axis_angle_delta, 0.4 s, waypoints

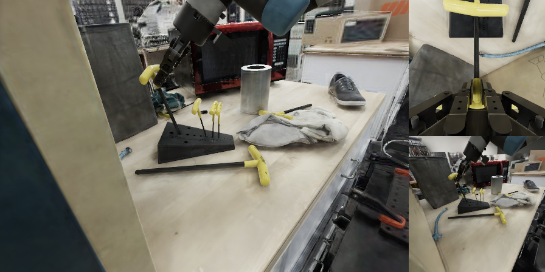R 706 390 193, 46 46 -76, -70 72 1, 13. Camera 295 643 293, 65 -59 -49, -70 -71 -7

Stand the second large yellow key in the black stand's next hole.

position: -1.2 -1.1 -0.5; rotation: 0.71 -0.70 0.00 5.7; gripper: 0.0
